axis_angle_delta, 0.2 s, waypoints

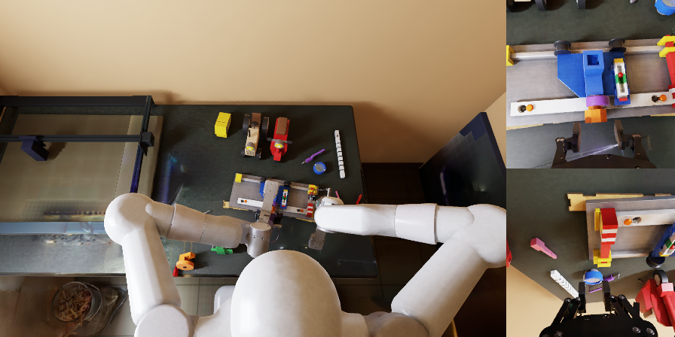R 427 -178 107, 49 -9 -86, 18 98 -1, 20. L 386 -5 65, 56 -17 -81, -19 -98 6, 43. Camera 36 52 1191, 42 0 -91, 0 -100 0

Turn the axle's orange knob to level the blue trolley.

right position: 0.0 0.0 0.0; rotation: 0.77 0.63 0.12 0.7; gripper: 1.9
left position: 0.4 0.0 -0.3; rotation: 0.48 -0.87 0.09 0.1; gripper: 4.4
